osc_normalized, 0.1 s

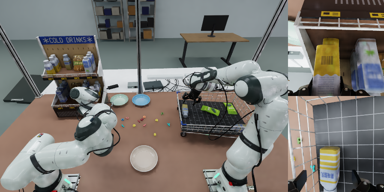R 541 -409 197, 5 23 -97, -19 -95 -24, 87. L 661 425 261, 81 0 -59, -1 100 -2, 46. Camera -361 8 996, 79 -3 -61, -4 -100 0

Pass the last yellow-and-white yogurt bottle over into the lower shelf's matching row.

[0.000, 0.001, 0.004, 0.004, -0.002, 0.002, -0.95, -0.005, -0.001, 0.000, -0.004, -0.002, 0.000, 0.85]
